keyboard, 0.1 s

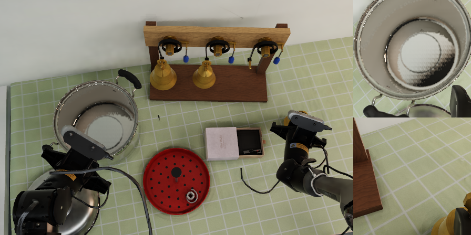R 341 906 321, 30 50 81, 94 0 -35, 11. L -189 731 172, 9 82 56, 84 24 -48, 14. Camera 987, 0 94 34, 100 0 0

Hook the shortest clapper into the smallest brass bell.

R> x11 L> d2 f1 w1 x1
